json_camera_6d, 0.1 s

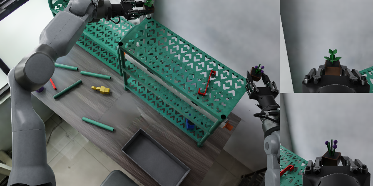R 422 -73 942, -1 -76 65, 100 -1 0, 50. L 37 -360 1081, 91 -19 36, 34 85 -41, 38. Camera 1320, 0 -43 -90
{"right": {"position": [0.422, -0.073, 0.942], "rotation": [-0.006, -0.649, -0.761, 1.000, -0.009, 0.000], "gripper": 0.050}, "left": {"position": [0.037, -0.360, 1.081], "rotation": [0.232, -0.493, -0.839, 0.335, 0.850, -0.407], "gripper": 0.038}}

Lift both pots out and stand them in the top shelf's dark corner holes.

{"right": {"position": [0.424, -0.068, 0.951], "rotation": [-0.005, -0.653, -0.758, 1.000, -0.008, 0.000], "gripper": 0.007}, "left": {"position": [0.038, -0.358, 1.086], "rotation": [0.231, -0.490, -0.840, 0.335, 0.851, -0.405], "gripper": 0.000}}
